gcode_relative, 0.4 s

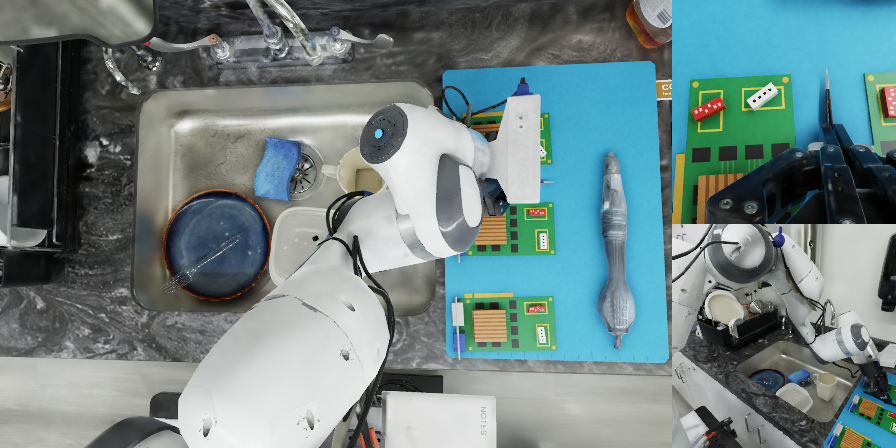R 582 -354 19, -1 -58 -82, -100 2 0, 4. Camera 444 -185 865, 8 13 -99, 2 -99 -13

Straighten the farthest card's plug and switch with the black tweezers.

G91 G1 X-0.1 Y0.8 Z26.0 A1.0 B-0.4 C-0.5 S0.0
